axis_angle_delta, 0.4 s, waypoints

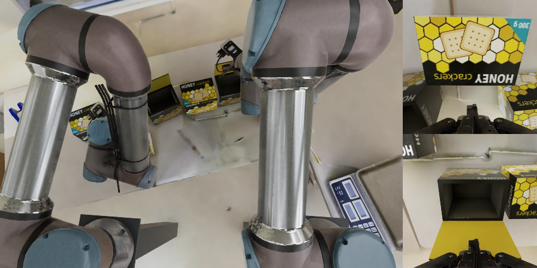R 644 -104 229, 49 11 -87, -21 98 0, 0. L 442 343 162, 43 11 -90, -25 97 0, 0. Camera 76 -2 1160, 30 3 -95, 0 -100 -3

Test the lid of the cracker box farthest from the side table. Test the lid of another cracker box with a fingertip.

right position: 0.0 -0.1 0.0; rotation: 0.08 -1.00 0.05 0.1
left position: -5.3 13.2 -0.5; rotation: 0.10 -0.39 0.92 9.1
